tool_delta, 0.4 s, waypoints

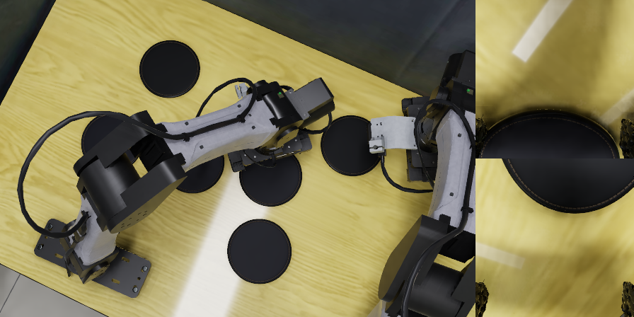R 308 1000 231, 1 100 1, -2 -1 100, 94. L 50 1044 235, 0 100 0, 96 0 28, 94. Camera 1059, 0 98 21, 100 0 0

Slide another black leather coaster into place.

L483504499499500497500
